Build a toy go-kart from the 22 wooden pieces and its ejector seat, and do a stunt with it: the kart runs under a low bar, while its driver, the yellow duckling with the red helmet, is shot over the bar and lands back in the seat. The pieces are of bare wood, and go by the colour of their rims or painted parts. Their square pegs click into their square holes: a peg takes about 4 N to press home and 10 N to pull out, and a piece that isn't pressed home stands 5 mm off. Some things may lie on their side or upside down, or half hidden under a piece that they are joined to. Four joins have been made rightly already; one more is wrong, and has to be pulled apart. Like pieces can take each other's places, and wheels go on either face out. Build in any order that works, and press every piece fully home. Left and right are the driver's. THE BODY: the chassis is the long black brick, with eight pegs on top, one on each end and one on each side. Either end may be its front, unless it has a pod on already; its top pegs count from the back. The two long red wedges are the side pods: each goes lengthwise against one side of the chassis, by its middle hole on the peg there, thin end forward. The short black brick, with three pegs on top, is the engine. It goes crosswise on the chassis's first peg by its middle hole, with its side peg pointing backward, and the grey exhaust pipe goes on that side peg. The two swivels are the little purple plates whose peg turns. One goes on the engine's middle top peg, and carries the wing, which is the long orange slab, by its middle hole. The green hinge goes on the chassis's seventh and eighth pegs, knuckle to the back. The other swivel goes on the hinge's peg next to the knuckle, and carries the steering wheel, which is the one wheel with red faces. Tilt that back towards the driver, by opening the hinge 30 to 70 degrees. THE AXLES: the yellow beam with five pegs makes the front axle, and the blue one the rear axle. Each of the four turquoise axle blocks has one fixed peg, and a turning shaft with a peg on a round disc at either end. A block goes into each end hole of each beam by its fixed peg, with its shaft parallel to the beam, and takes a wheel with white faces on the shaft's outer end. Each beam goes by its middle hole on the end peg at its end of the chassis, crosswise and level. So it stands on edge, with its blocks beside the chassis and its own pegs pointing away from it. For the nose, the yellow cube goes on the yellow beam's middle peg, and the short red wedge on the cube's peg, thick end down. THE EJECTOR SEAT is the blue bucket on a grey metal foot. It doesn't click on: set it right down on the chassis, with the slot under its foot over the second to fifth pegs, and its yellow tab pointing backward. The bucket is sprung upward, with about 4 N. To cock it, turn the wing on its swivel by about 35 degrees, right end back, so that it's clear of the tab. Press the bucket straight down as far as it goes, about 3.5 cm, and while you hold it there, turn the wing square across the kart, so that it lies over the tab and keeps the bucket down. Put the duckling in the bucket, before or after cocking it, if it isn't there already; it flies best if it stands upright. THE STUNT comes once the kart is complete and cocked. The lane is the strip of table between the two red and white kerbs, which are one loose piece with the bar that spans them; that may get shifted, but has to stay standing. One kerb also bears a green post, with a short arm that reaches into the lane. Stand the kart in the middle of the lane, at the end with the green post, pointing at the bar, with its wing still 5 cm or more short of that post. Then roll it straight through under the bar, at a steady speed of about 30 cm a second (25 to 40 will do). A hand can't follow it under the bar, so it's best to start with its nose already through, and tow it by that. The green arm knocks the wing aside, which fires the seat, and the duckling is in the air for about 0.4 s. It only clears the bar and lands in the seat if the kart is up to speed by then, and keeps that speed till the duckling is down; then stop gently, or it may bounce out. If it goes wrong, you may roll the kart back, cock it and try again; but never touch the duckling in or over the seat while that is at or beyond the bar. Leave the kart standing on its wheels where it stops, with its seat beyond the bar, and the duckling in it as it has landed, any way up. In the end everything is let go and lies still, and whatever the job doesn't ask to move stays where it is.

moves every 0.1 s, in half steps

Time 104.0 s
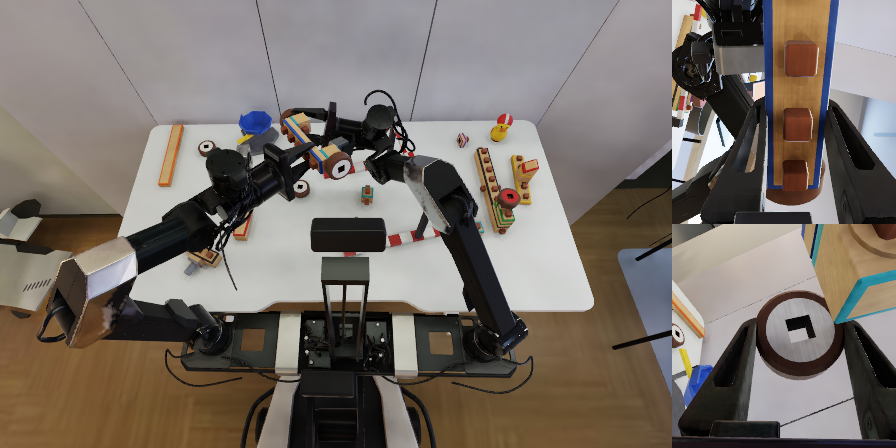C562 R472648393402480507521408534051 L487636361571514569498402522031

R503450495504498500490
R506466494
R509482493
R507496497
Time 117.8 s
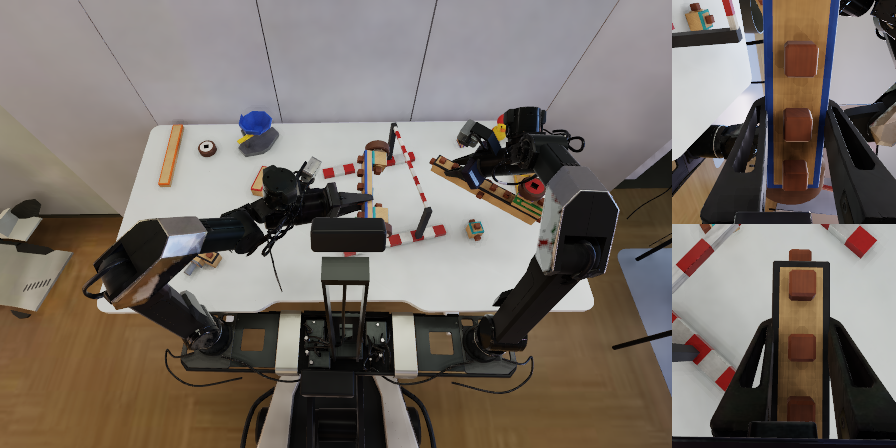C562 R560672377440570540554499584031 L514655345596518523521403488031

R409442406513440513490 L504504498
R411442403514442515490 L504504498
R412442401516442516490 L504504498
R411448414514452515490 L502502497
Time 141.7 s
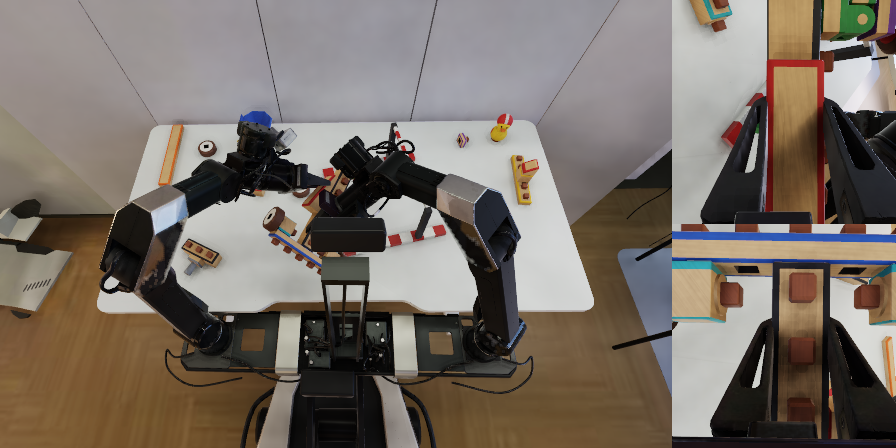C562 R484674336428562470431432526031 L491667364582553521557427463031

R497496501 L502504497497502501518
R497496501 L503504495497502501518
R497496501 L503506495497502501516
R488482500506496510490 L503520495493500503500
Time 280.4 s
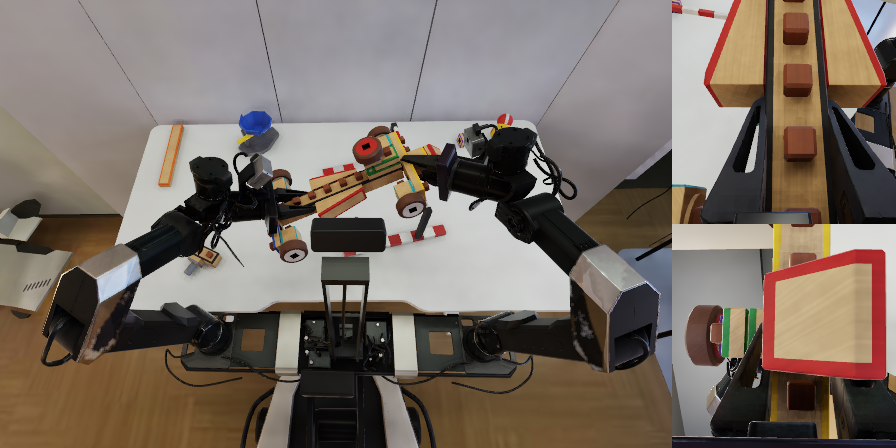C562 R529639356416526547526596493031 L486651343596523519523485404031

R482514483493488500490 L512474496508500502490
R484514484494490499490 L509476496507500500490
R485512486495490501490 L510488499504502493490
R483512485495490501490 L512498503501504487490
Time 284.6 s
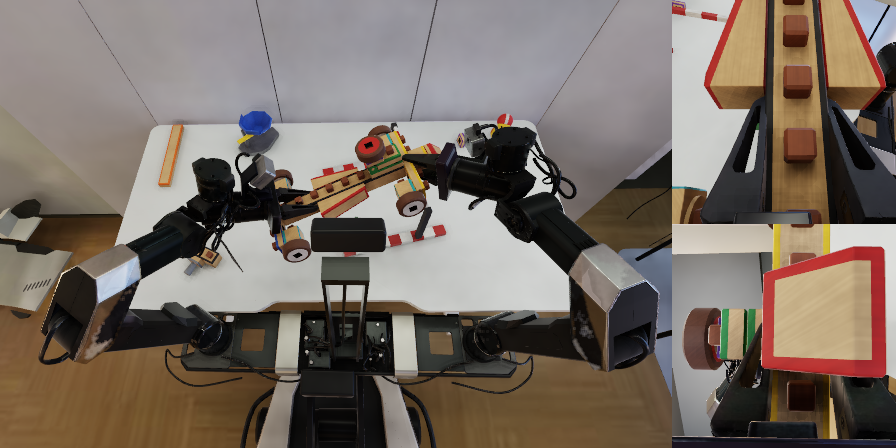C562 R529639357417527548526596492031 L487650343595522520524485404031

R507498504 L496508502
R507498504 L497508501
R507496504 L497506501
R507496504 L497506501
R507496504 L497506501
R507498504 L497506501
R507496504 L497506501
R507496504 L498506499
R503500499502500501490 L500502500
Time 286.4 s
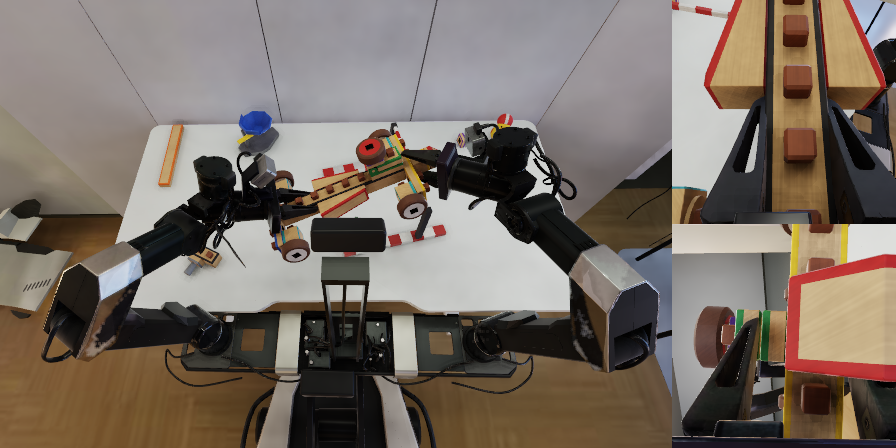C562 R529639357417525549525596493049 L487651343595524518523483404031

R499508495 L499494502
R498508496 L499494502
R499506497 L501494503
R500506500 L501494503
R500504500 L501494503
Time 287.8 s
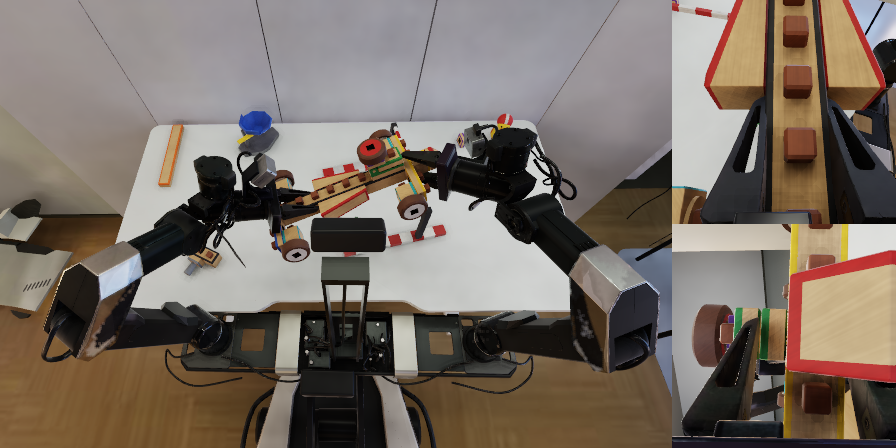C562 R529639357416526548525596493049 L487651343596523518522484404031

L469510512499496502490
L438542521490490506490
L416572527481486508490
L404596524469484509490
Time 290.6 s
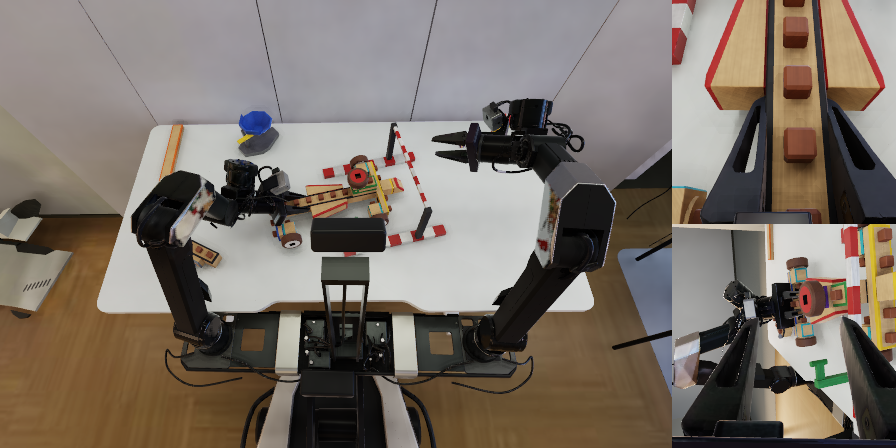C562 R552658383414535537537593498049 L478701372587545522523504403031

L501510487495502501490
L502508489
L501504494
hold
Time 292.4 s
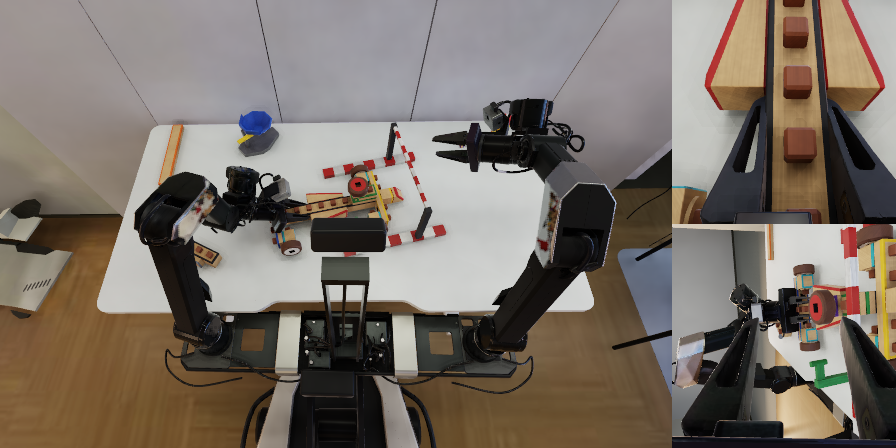C562 R552659383414535537537593498049 L478705369586546520522501402031

L500506500
hold
hold
hold
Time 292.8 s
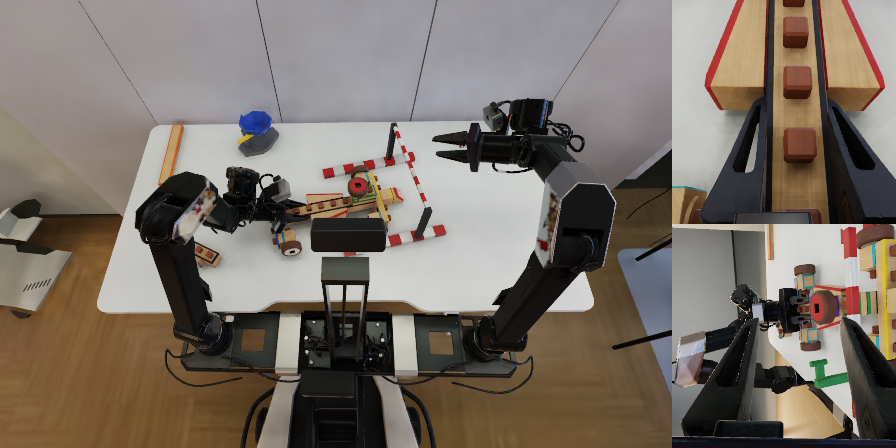C562 R552659383414535537537593498049 L478705369586546520522501402031

L499502502500500500518
L499502502500500500518
L499504502499500502516
L495514497495498504500
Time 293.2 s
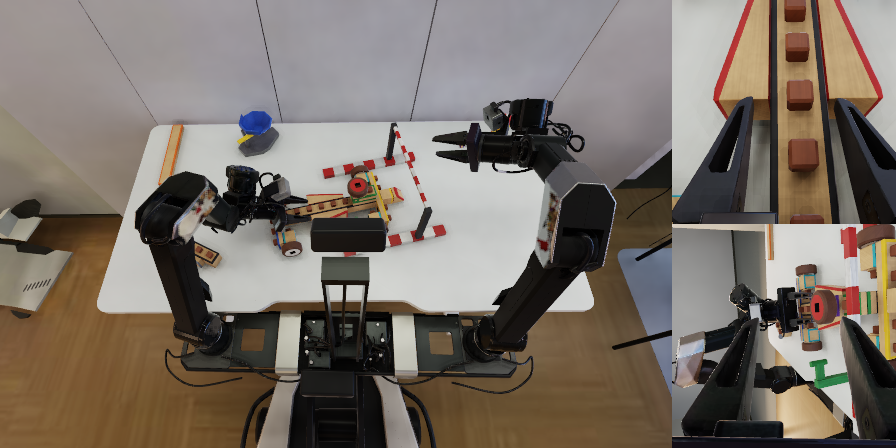C562 R552659383414535537537593498049 L478704369587544520521503402048

L495512497495498504500
L497510498
L499506497
L498504499
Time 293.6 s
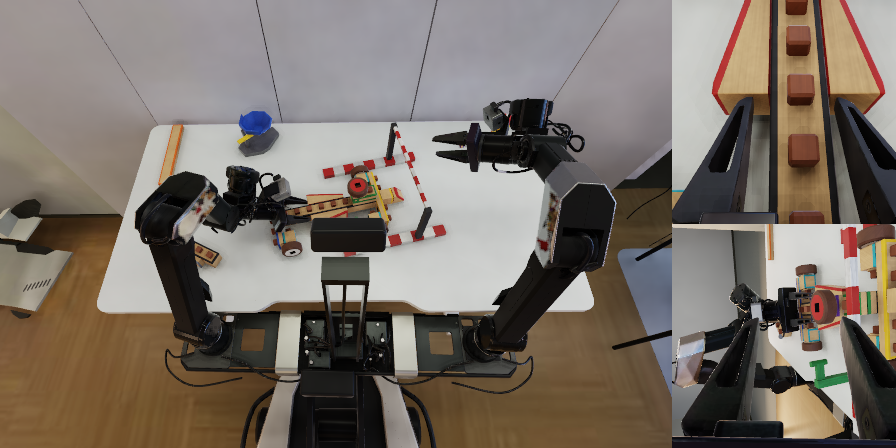C562 R552659383414535537537593498049 L478705369587546520521502402048

hold
hold
hold
hold
R510512511504502493500 L484492495
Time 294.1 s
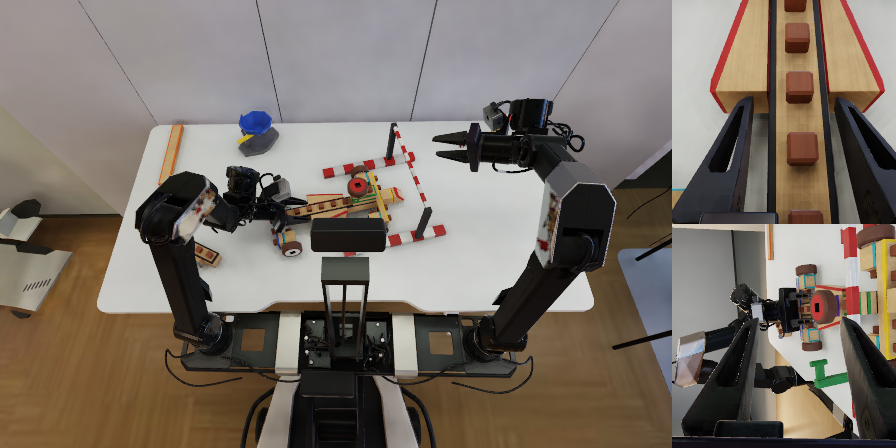C562 R552659383414535537537593499049 L477705369586547519521501402048

R519522523509506485500 L470484491
R541548548519510467500 L443456494501492503500
R558564567529510455500 L427432498503488507500
R571576580530510446500 L424394510507474516500
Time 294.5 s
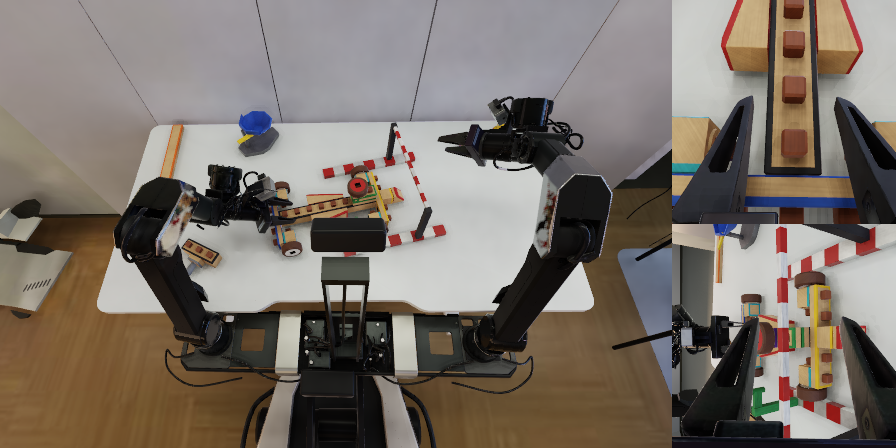C562 R561668393427548549560579511049 L466699367582552522526499404048

R576582583528510442500 L429370518508462526500
R579582582527508439500 L432352513513460529500
R580582580524508437500 L431350506516460528500
R581582579517506436500 L435360496514460523500
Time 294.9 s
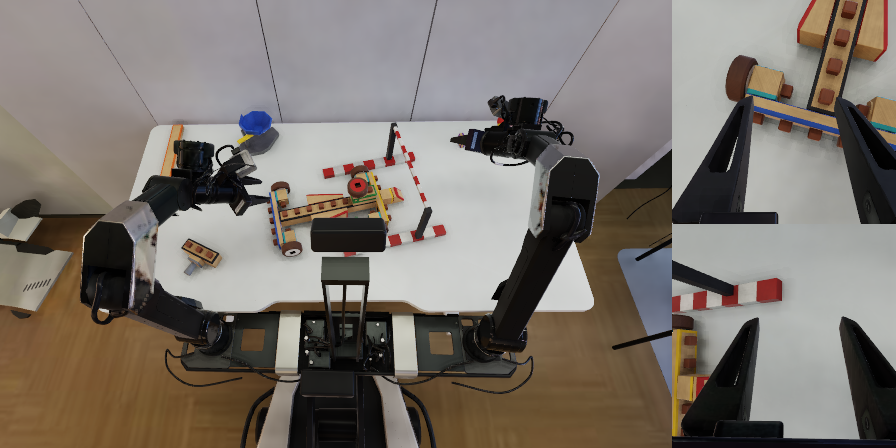C562 R577685409456565563589542519049 L453676369560567544551510414048

R580580576516502435500 L440368487514462520500
R574580572512502442500 L456404488510472515500
R565582567507502446500 L471432490508484510500
R533566546502500469500 L487468495505492503500
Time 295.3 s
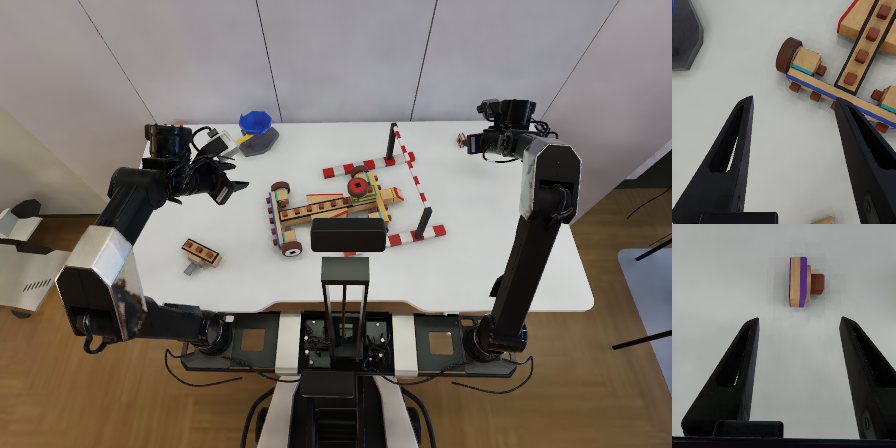C562 R592700422485572568598502520049 L445661367545569556563520425048

R505550526500500493500 L497486498
R496522511 L500494500
R494506506 L500496500
R495500501 L500496500
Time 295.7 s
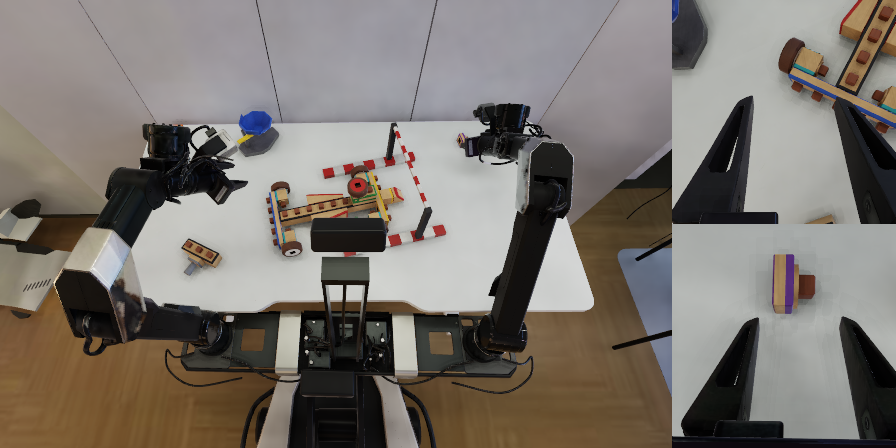C562 R593705425486572568598500520049 L444660367545569557563520425048

R495498501 L498496499
R495498501
R495498501
R496498500
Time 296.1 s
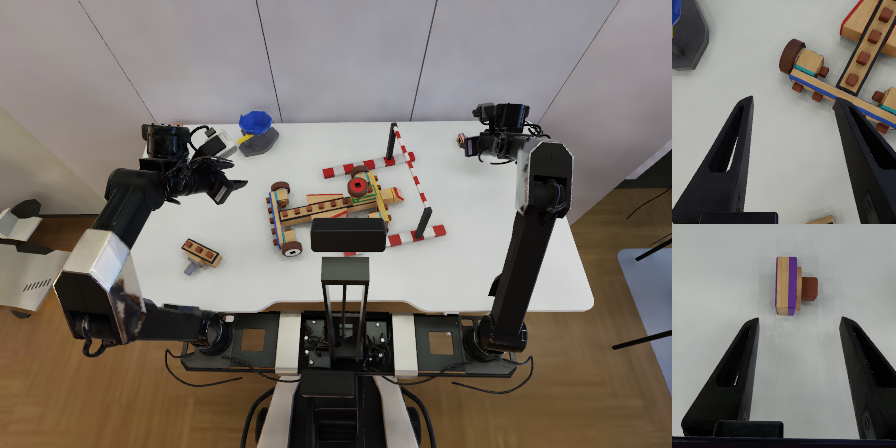C562 R592705425486572568598500520049 L444660367545569557564521426048

hold
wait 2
R497504517503502499500
R494508529
R492512533503502499500
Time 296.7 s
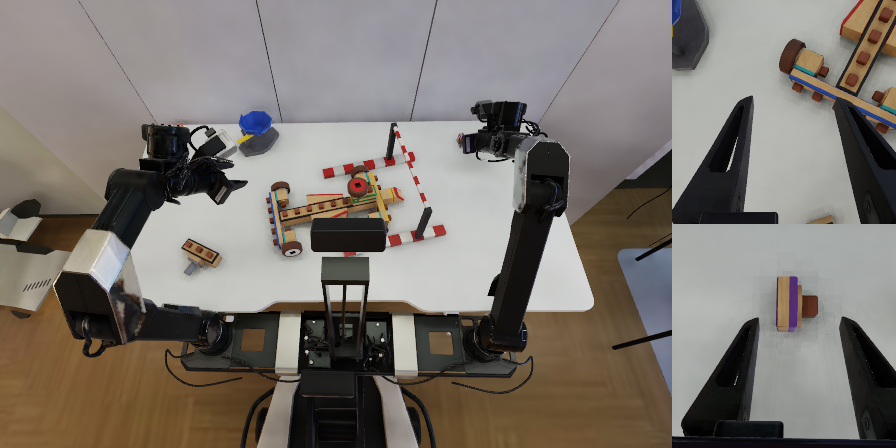C562 R591704428487571570598500519049 L444660367545569557564521426048

R495512520
R496512514
R499512513
R500514512
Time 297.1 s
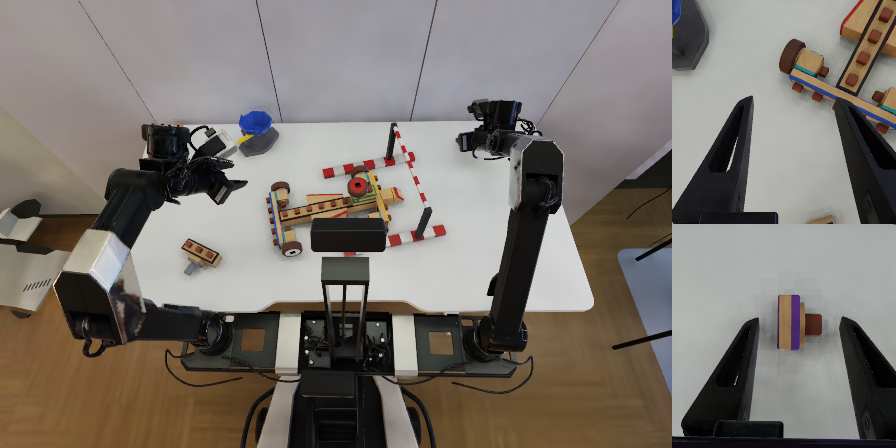C562 R590706431487570570598500519049 L444660367545569557564521426048

R500516512
R498514511
R499512509
R499512509
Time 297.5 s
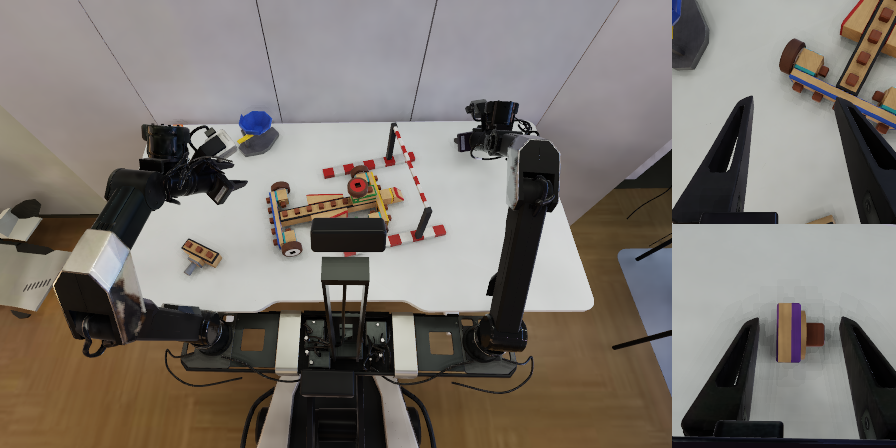C562 R590708433487571570598500519049 L444660367545569557564521426048

R500508507500502500460
R501506503500500500460
R500502500500500500465
R500502500500500500475
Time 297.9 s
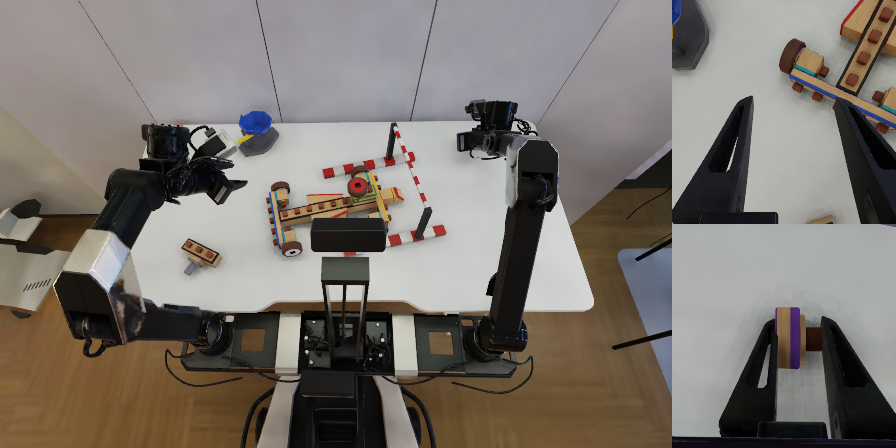C562 R590709433487570570598500518026 L444660367545569557564521426048

R500502500498500499475
R500502500498500499475
hold
hold
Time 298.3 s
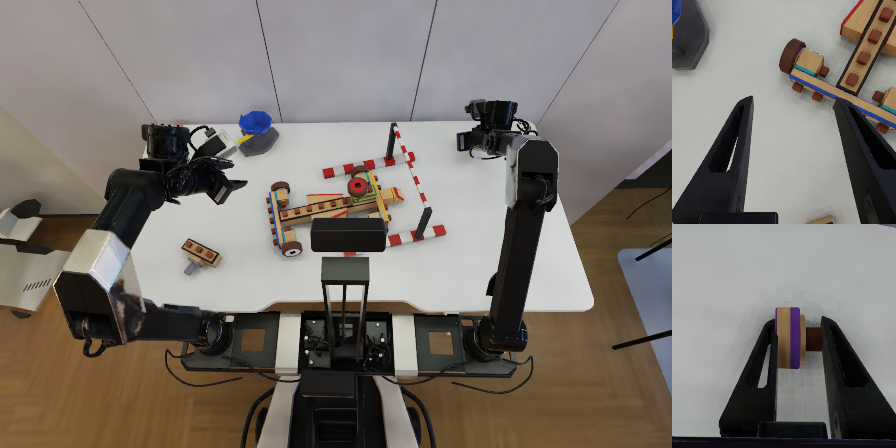C562 R590709433487571570598500518026 L444660367545569557564521426048

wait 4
R500482500 L513500494499512502500
R502464501 L525502489499522502500
R479428485504484493490 L556504477501544503500
R456396469509468489490 L579508466502564504500
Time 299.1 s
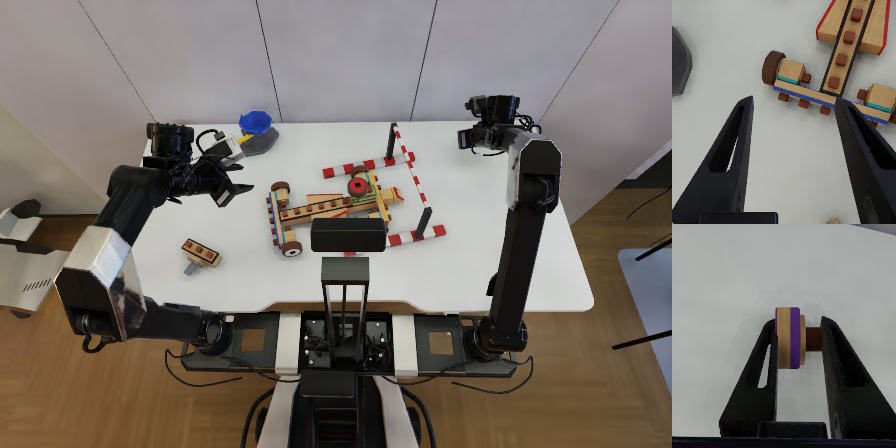C562 R588702431485572568597497525026 L451660363555568548546523414048

R424388448513448482490 L594508456505574503500
R407400433516436477490 L597510455504576500500
R398420418516432477490 L600508450507578497500
R397432411515430479490 L599510447507578492500
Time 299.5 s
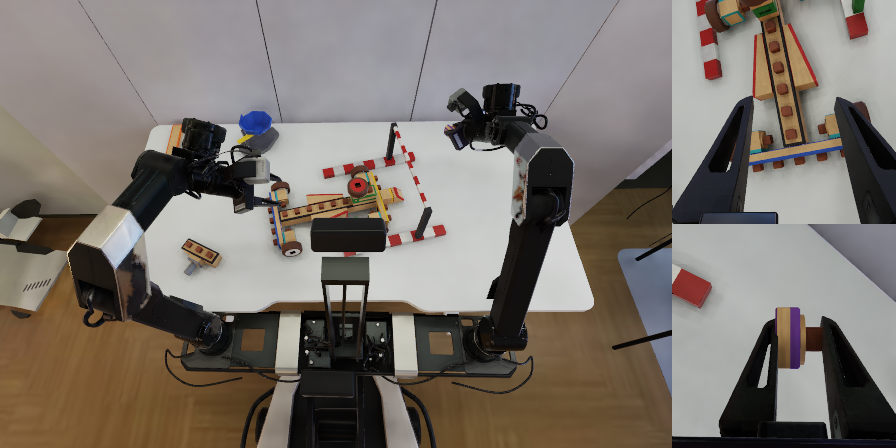C562 R570684418466568565574477563026 L469660353574565518496530405048

R399438407518430478490 L599508443509578489500
R402438407521430480490 L598510442508578486500
R401444401525430482490 L596516445506566485500
R402448399527428481490 L594524451504554486500
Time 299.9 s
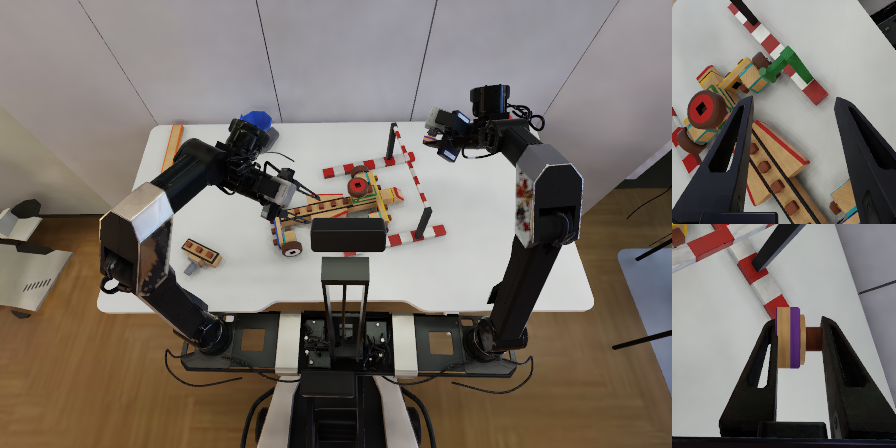C562 R551673400446565553530456585026 L488661342581557484456540420048

R400456394529428482490 L569524467502532492500
R401462392532428486490 L544526482498512499500
R403470386534426490490 L519516492
R406476384536426491490 L508508495
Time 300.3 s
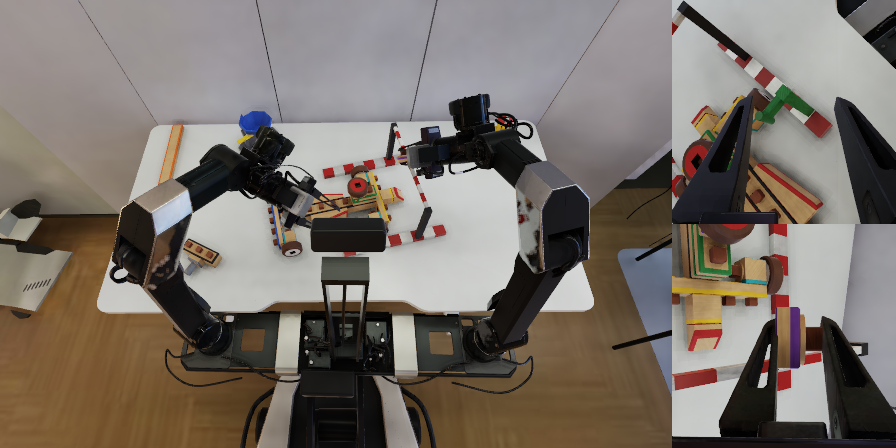C562 R531666380429561536482435574026 L495664339581555477450542424048

R409486380537426492490 L504502498
R411490377538426495490 L504502498
R413500376540426499490 L502502497
R414504374542424504490 L502502497
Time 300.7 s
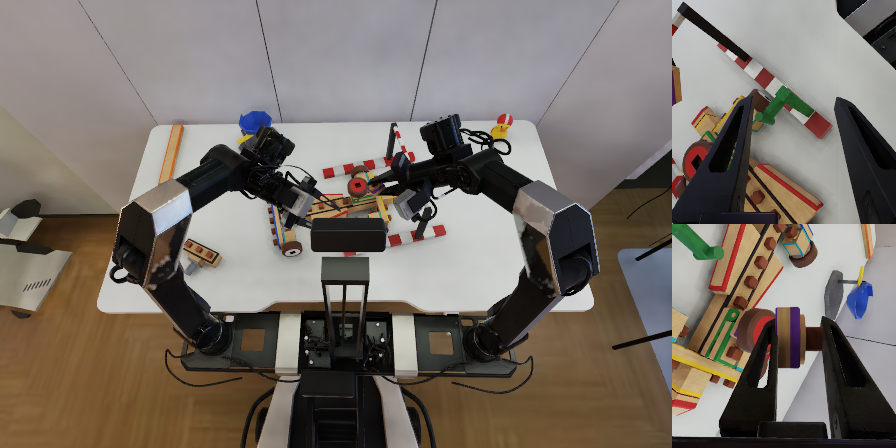C562 R514664357418556512450420533026 L495664339580555477450542425048

R421514378540428507490
R430520384539434509490
R452520416528454507490
R471518443516470505490
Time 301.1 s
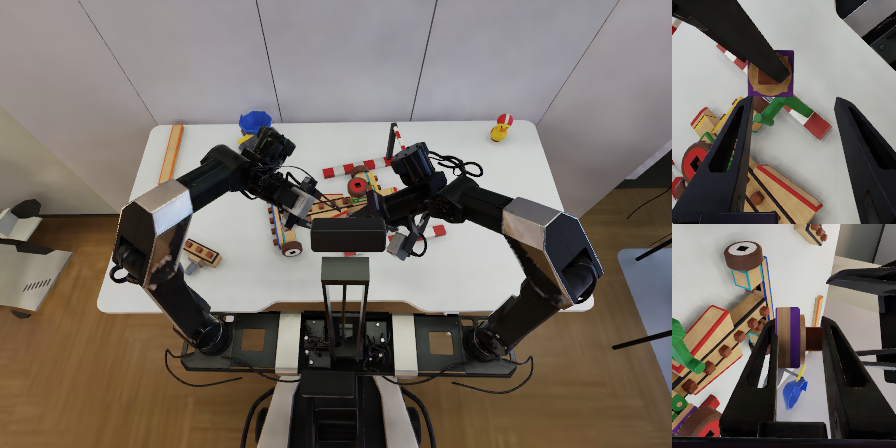C562 R502668338415552492449414493026 L495664339580555477449542425048

R488508474508486502490
R497504489
R499500497
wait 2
L512510500499498502500
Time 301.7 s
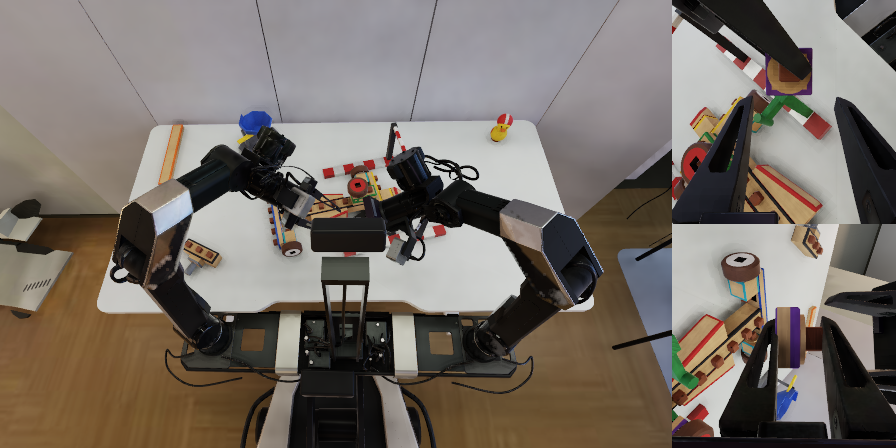C562 R501669336415551490450414489026 L495664339580555476449542425048

L522516499496496502500
L522516494
L514510497
L511508497
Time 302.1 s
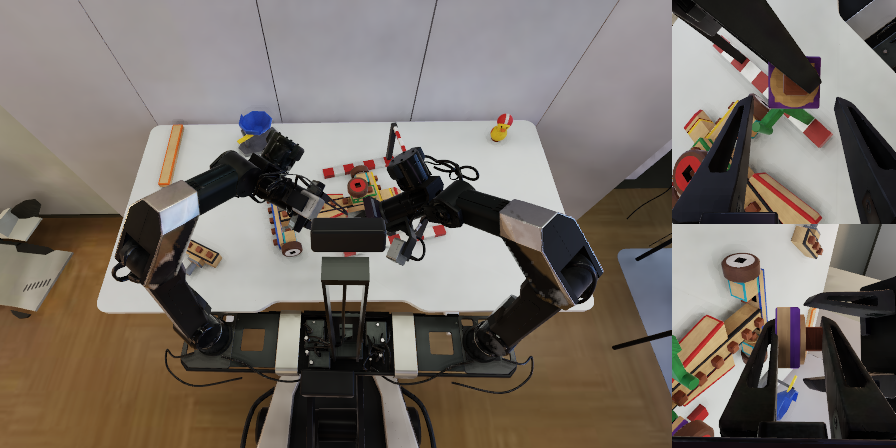C562 R501669336415551490450414489026 L499667338580555477450540423048

L511508497
L512510496
L512508496
L509506496
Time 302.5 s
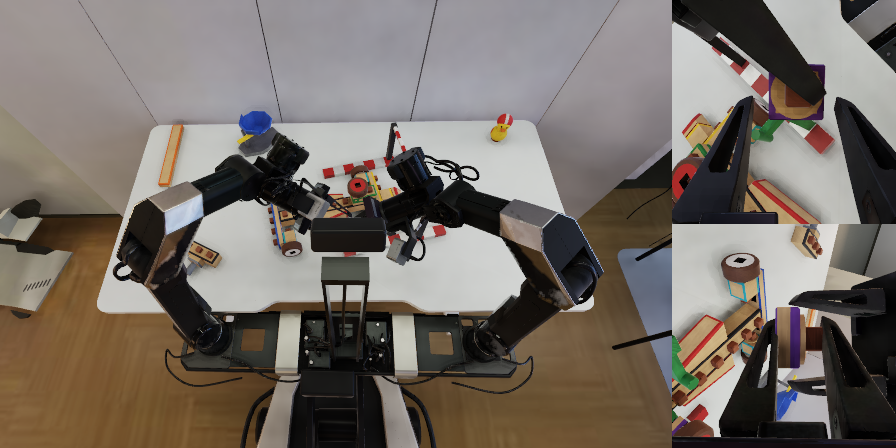C562 R501669336415551490450414489026 L501668338580555477450540423048

L507506497
L507506497
L504504498499500502460
L503502499500500500460
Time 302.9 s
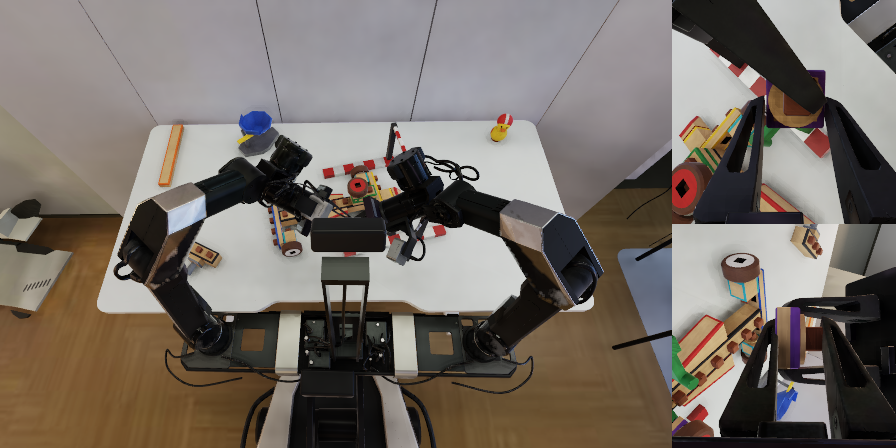C562 R501669336415551490450414489026 L502669337580555477450540423033

L500500500500500500464
L500498500500500500470
L500498500500500500470
L500498500500500500470
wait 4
R500500500500500500518
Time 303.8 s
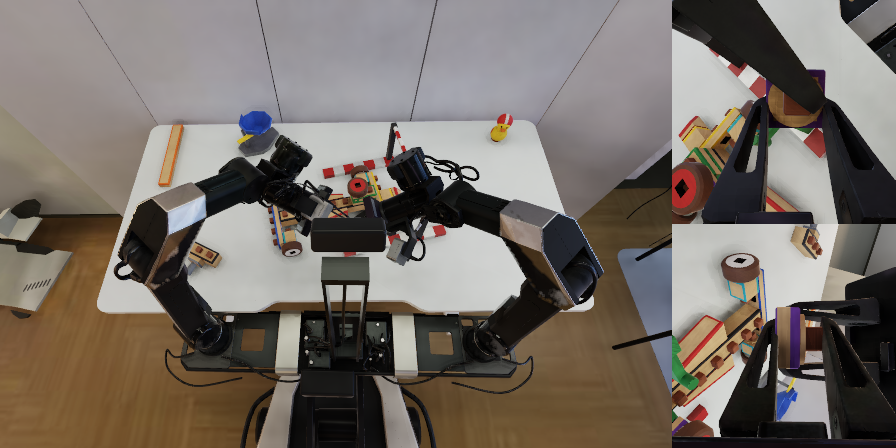C562 R501668336415551490450414489027 L502670337580556477450540423030

R500500500500500500518
R500500500500500500516
hold
hold
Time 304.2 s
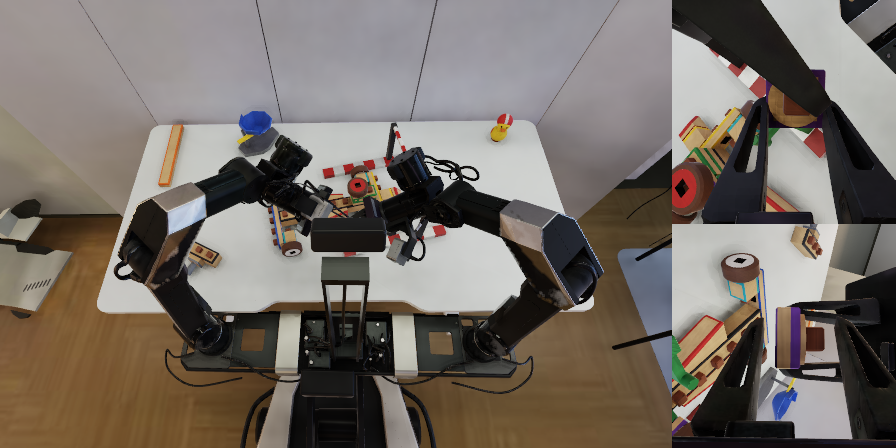C562 R501668336415551490450414489043 L502669337580556477450540423030

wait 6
R515492502 L492504502494492506490
R530482504 L483508506488482512490
R556468519482516499500 L460518509477462523490
R573460534468530499500 L441522509467446532490
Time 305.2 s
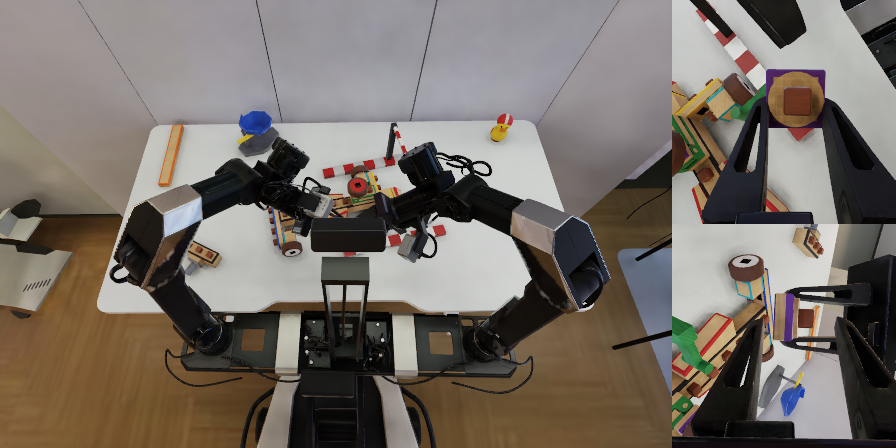C562 R506666336415551488449414494043 L500672338577561482458527413030

R565472548449544500500 L428524511465436535490
R548486552437552500500 L424524510466432533490
R539496551433554499500 L420524508467428532490
R539498551433552502500 L419524507468426530490
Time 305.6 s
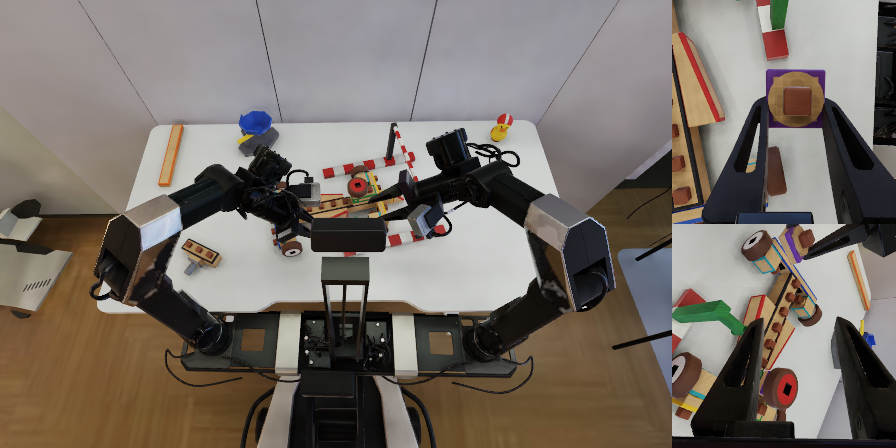C562 R517662345412548497458426552043 L484678341562578501510493401030

R539498551432552504500 L420522506470426526490
R539498551431552506500 L420524506473424526490
R540498550432550508500 L418524505476420525490
R542498551434550509500 L416524504478420524490
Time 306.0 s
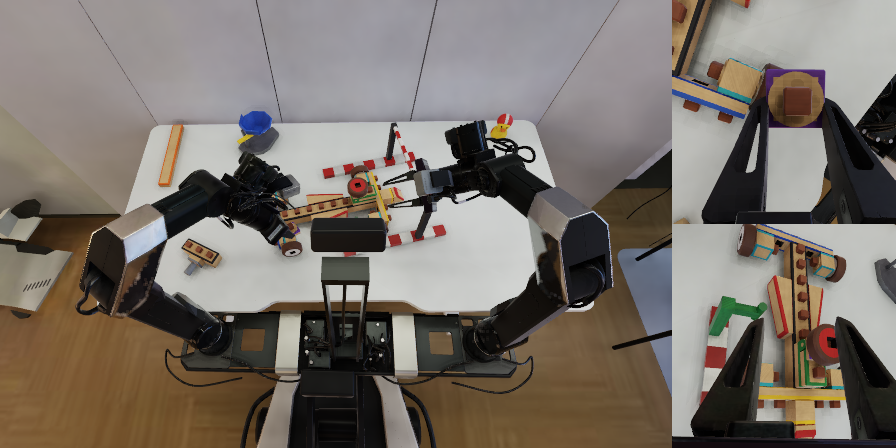C562 R524661354411545506487462591043 L468683343542590514563482425030

R544498552431550510500 L415524503482420522490
R544496552432550513500 L414524500485418521490
R544498552432550516500 L412522499489416522490
R545498550432548516500 L412520499492416521490
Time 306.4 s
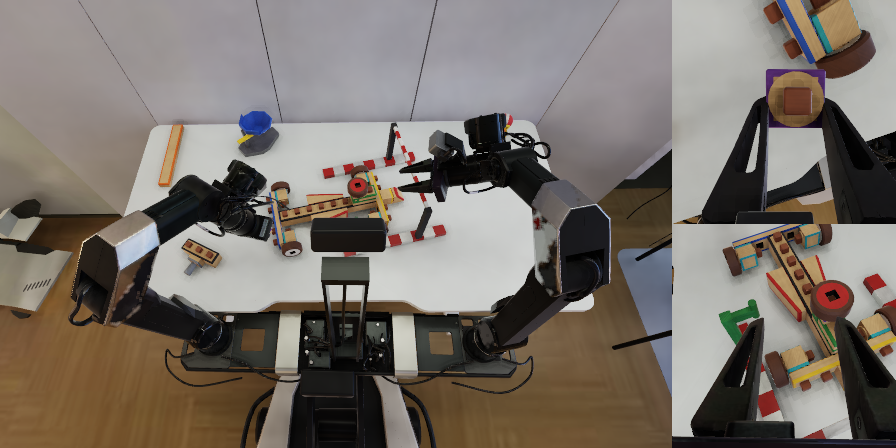C562 R532660363411542515522511597043 L451688344516596522597489476030

R546498548433546518500 L413520497498416520490
R546498548432548520500 L413522494502416520490
R546500548434546521500 L411520493507416520490
R546498548435546524500 L409518492509416520490
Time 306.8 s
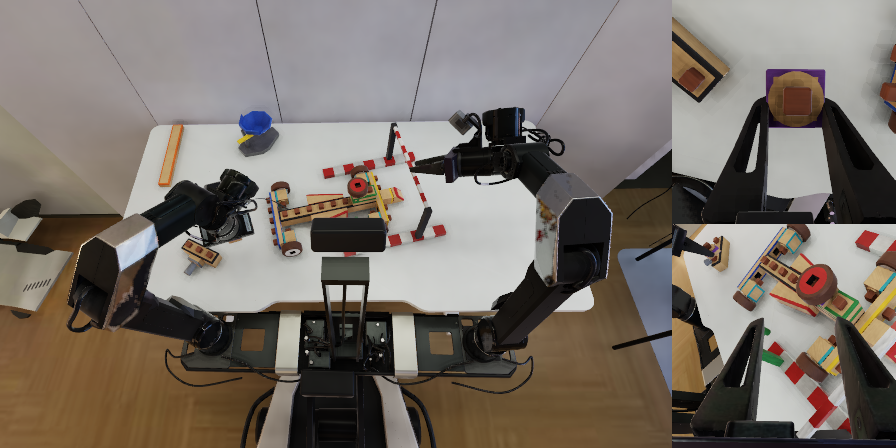C562 R540659371411539524545559567043 L434692344488596526593502537030

R548498548434546526500 L410518491515416518490
R549498546435544527500 L409518488518418520490
R548498545438542526500 L414518488523424521490
R546498544441540528500 L419518491525430520490
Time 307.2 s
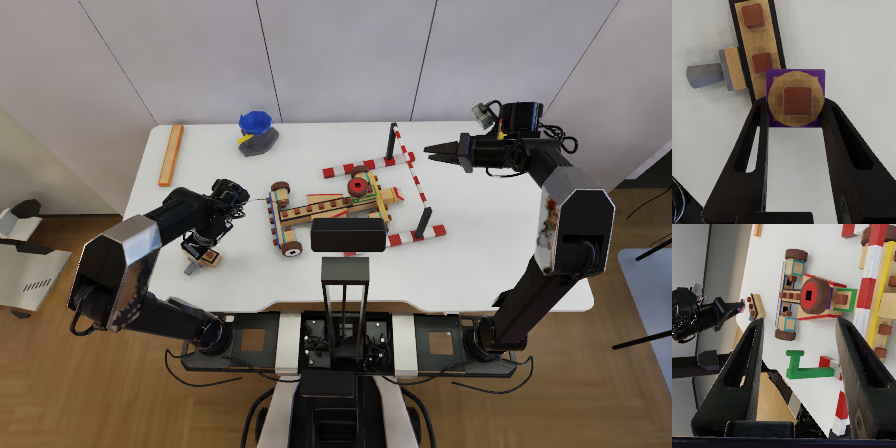C562 R547659378413537533545586523043 L419694343463589526562503578030

R534498532460528520500 L449528493516456512490
R524500522477516512500 L476536493504482505490
R513500510488508504500 L491526495
R509502505496504502500 L495512497
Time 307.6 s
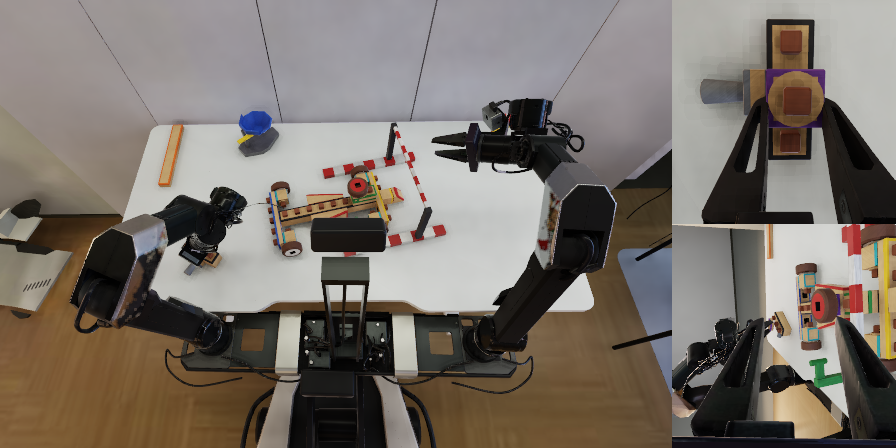C562 R551658383414535537537593499043 L412699342454585524546500589030

R505502503 L497502501
R505502503
R503502502
R503502502
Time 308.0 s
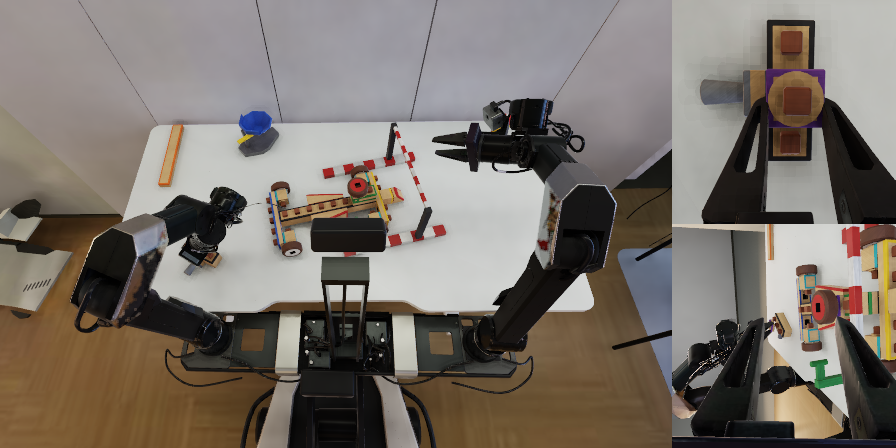C562 R552658383414535537537593499043 L412699342453585524546500589030

hold
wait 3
L499508497
L500512496
L500512496
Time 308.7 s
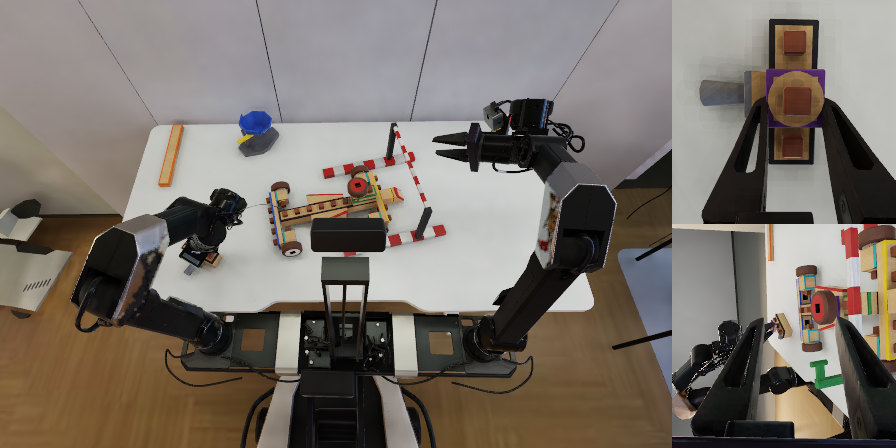C562 R552658383414535538537593498043 L412701341453585523545500589030

L501508498
L500506500
L501506498
L501506498
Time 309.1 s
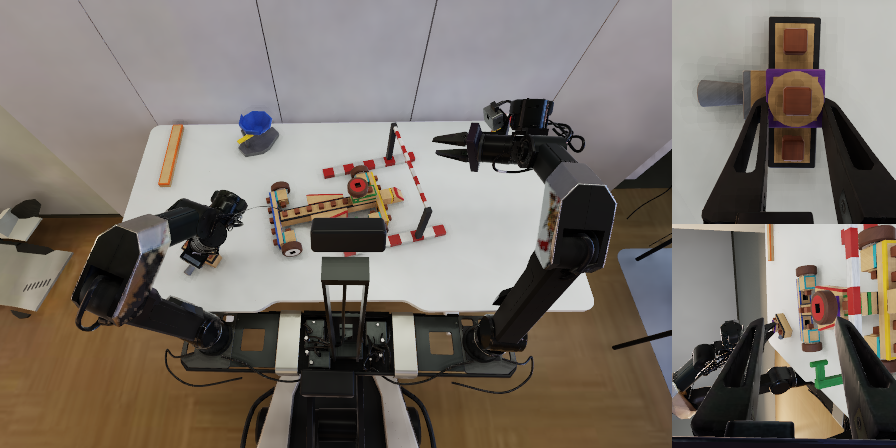C562 R552658383414535538537593498043 L412702341453585524545500589030

L501504498
hold
hold
hold
L501504498
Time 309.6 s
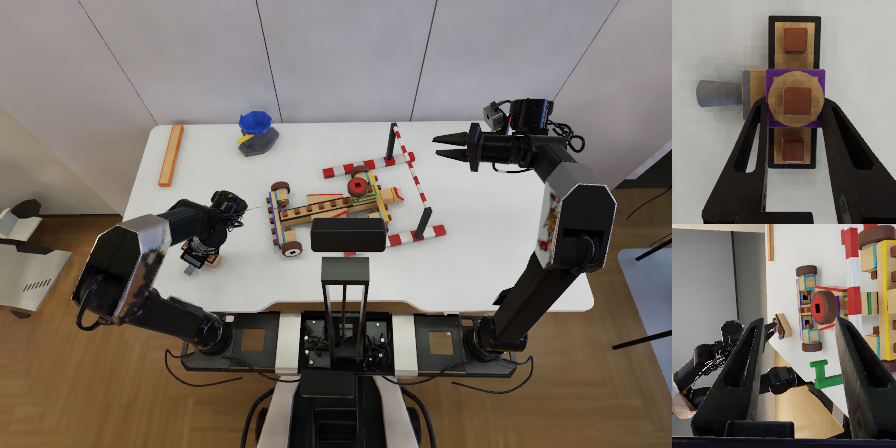C562 R552658383414535538537593498043 L412702341453585523545500589030

L502508497498502499490
L503510495497502498490
L504510493
L503512490495502497490
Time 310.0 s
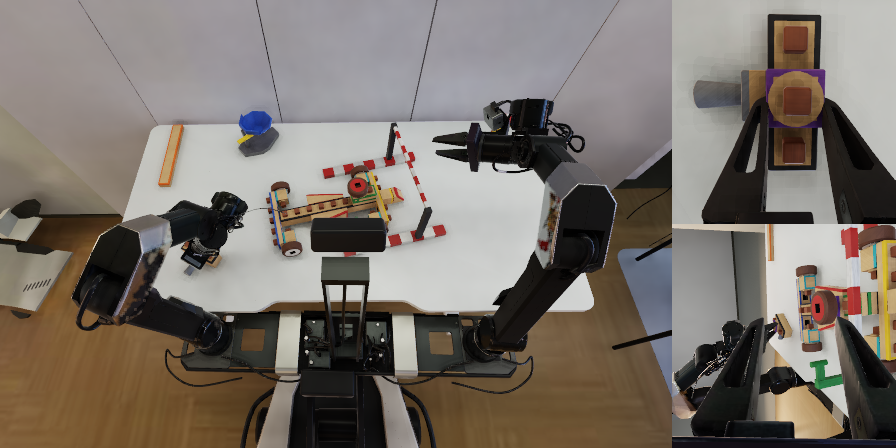C562 R552658383414535538537593498043 L412703341453585524545500589030

L504516489493506496490
L505516491493500496490
L504512493495494497490
L504512493495496497490
